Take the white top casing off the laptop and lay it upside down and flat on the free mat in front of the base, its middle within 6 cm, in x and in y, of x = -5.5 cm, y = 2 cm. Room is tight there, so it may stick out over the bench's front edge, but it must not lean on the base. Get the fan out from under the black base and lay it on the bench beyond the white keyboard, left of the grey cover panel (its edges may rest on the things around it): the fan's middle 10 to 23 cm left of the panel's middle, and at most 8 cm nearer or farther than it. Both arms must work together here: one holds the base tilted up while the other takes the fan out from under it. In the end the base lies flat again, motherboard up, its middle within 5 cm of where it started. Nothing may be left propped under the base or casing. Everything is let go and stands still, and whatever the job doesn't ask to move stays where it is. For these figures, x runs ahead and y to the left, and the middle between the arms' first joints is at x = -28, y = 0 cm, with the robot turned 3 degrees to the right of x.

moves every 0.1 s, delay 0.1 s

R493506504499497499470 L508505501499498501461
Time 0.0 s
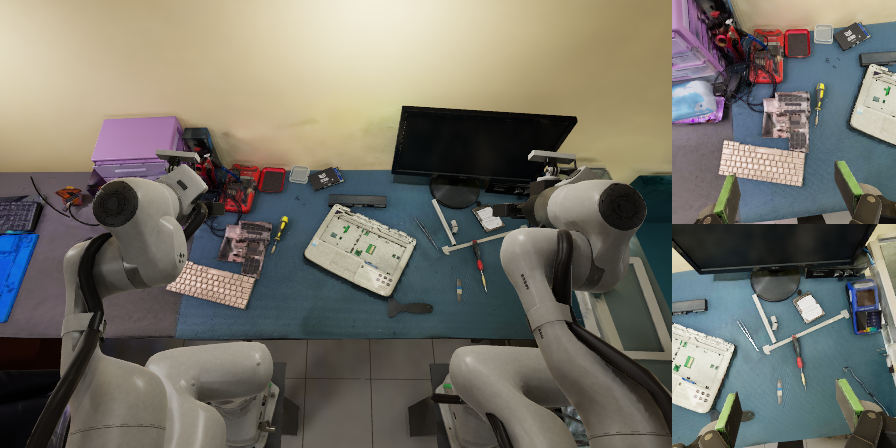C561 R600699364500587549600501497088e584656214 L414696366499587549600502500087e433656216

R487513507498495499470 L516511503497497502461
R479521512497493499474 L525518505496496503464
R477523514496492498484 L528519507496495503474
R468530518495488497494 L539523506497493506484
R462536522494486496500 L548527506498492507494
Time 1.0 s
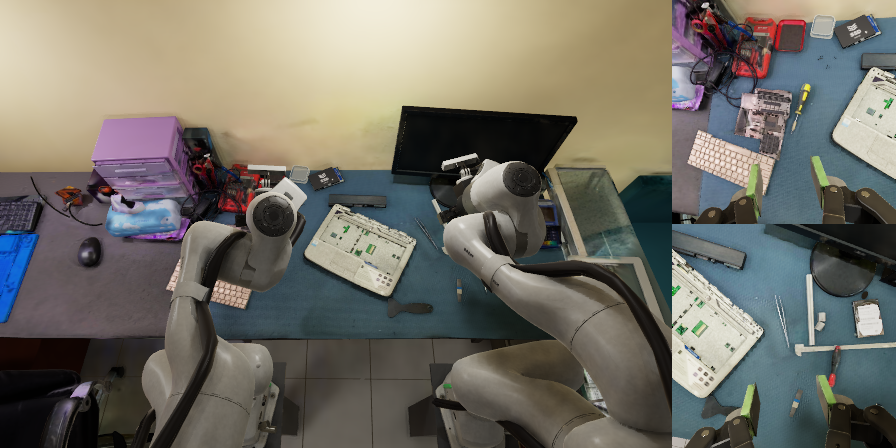C561 R568730379494595530592493540058e591635248 L455715369475583550597518519049e442654220

R460538524494485497500 L557512492515501500500
R461538523493485497500 L555509487516503497500
R460537524493485497500 L555508485515504496500
R460538524493486496500 L554507481515505494500
R460538523494486496500 L553507478514506493500
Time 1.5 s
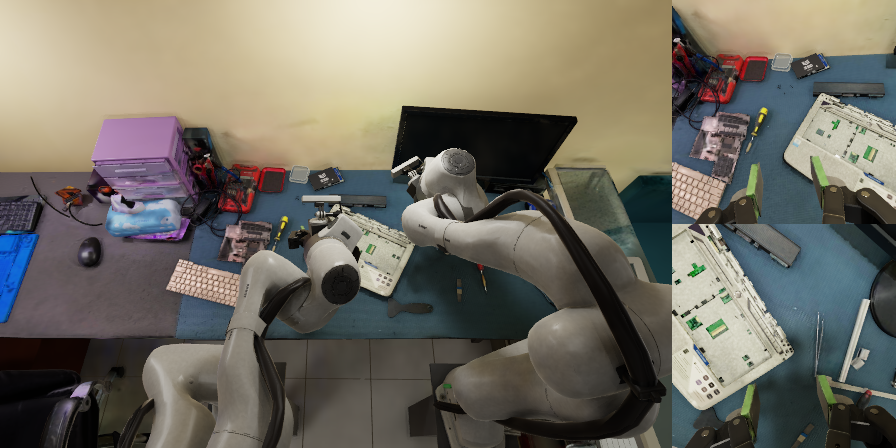C561 R547750390494598517577494564058e583630281 L485719363482567572598508517049e441662212

R460538523494485497500 L551507474513508491500
R461539524493485497500 L549506471511509489500
R463542523493486497500 L542506473509508490500
R465544521493486496500 L536504477508507491500
R474539516495489497500 L525503485506505494500
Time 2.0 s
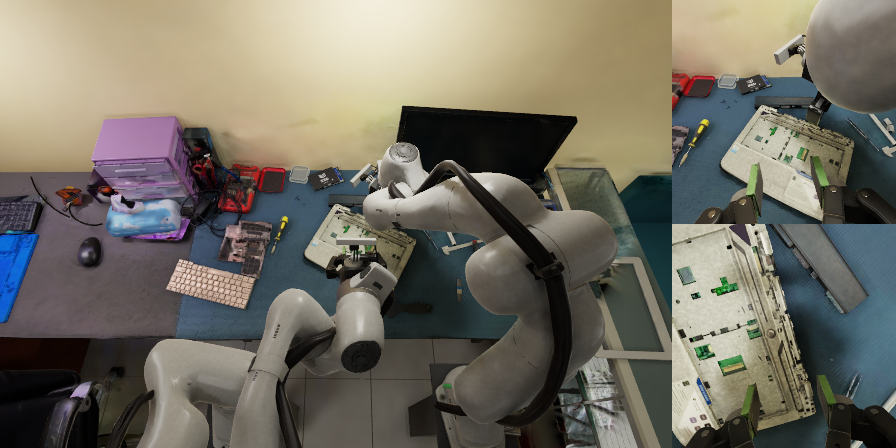C561 R528772401497600504556498583058e570637308 L509722350504552585599490502049e435671206

R481533512496492497500 L517502489504504496500
R489522508498494498500 L506502495
R492516505498496499500 L502501498
R497507502
R500502501
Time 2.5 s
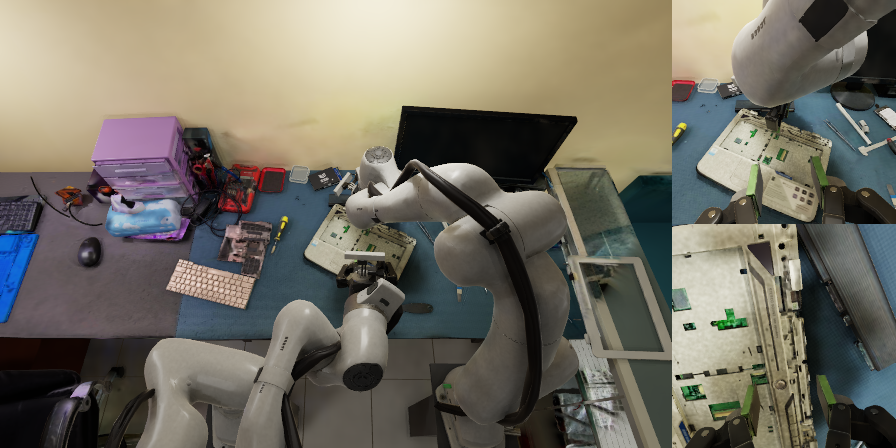C561 R522783404500600500548500588058e563645320 L513722347508549587599487498049e434674204

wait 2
R501502499
R502505499
R503506500
R502508501
R501508501
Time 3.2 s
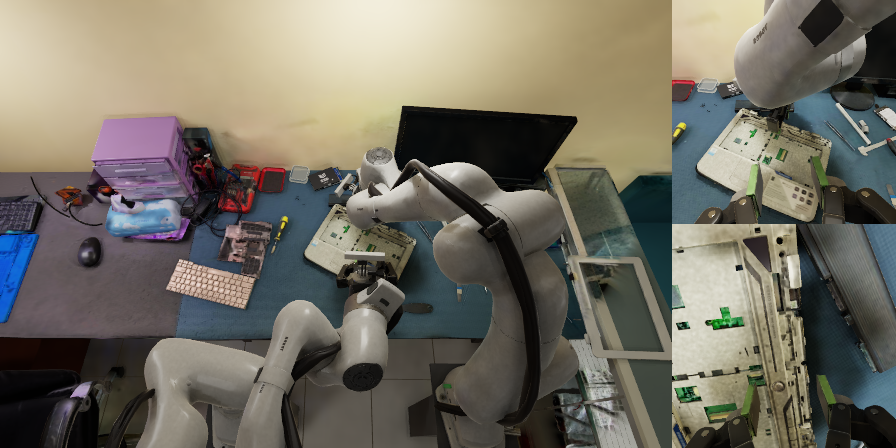C561 R523785404500600500548500588058e563646321 L513722347508549587599486498049e434674204

R501507500
R500506500
R500506500
R500507500
R500507501
